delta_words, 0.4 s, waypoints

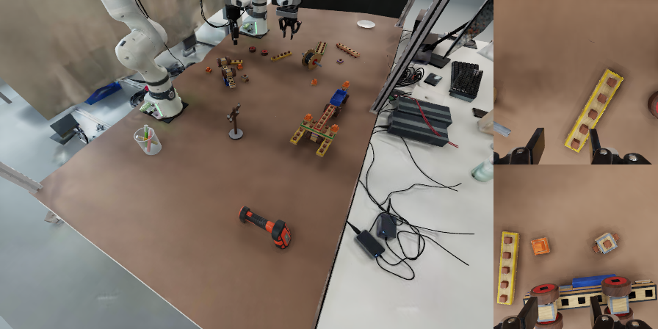R -77 554 1223, -1 100 -1, 22 0 -98, 53. L 250 613 1394, 1 100 1, -87 0 49, 46. Camera 765, -1 83 56, 100 2 0

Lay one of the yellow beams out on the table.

R left 24 down 13 away 81 tipaway 1 cw 5 tipright 1 open 1 L up 1 away 1 tipaway 0 close 1
